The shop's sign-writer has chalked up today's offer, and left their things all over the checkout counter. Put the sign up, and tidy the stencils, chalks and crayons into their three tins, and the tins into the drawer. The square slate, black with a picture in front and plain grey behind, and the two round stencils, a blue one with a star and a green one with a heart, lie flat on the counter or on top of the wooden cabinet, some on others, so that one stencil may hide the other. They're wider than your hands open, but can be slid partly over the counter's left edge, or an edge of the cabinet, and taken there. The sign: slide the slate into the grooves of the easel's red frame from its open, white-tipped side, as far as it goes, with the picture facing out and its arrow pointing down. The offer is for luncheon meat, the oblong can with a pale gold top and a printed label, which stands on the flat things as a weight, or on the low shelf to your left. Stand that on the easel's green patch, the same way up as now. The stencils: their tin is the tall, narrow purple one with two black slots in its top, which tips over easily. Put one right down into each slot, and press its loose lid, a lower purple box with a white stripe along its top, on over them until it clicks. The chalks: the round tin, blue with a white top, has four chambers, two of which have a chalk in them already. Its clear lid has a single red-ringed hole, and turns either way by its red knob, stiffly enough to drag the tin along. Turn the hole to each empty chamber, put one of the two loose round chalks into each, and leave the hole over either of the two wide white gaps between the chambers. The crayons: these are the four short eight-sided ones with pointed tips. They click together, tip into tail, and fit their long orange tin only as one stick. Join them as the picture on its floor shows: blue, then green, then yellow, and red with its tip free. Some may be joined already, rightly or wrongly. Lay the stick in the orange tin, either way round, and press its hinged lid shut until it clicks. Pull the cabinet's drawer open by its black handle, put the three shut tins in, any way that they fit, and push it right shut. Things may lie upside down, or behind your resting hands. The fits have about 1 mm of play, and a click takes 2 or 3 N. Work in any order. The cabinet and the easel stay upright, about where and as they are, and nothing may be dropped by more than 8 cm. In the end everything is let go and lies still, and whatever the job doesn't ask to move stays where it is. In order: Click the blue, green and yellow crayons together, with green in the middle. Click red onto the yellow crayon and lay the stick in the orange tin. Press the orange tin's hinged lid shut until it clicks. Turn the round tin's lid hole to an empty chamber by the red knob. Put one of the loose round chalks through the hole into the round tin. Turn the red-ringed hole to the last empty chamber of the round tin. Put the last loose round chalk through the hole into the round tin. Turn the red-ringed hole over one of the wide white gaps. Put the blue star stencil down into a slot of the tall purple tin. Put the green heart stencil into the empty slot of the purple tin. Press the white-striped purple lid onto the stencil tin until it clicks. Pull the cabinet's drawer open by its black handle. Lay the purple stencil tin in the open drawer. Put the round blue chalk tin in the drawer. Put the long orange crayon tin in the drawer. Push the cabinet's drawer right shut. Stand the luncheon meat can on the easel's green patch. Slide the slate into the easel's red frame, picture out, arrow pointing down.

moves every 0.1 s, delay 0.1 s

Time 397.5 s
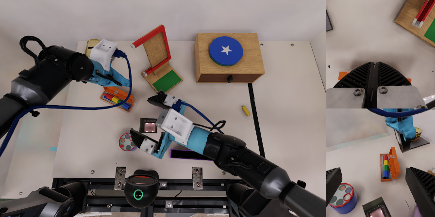C573 R484603276414533539542500591092 L459622316510594533595501468000

L503506500
L501505500
L501503500
hold
